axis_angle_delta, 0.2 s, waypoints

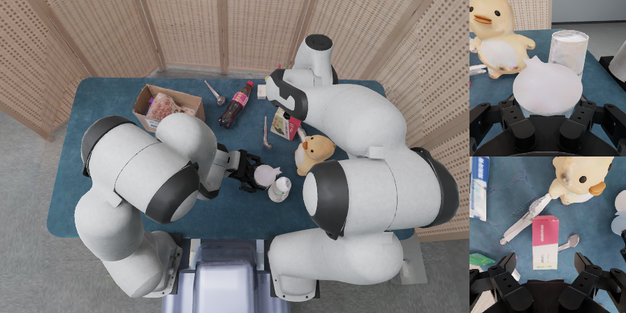R 505 -231 204, 0 0 -100, -89 46 0, 85. L 271 -139 80, -11 -87 -48, -99 13 0, 72. Camera -15 -27 1081, 35 0 -94, 3 -100 1

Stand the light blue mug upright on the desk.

right rotation: -0.99 0.15 0.00 0.1
left position: 0.4 1.4 1.5; rotation: -0.67 0.45 -0.58 0.1; gripper: 3.2
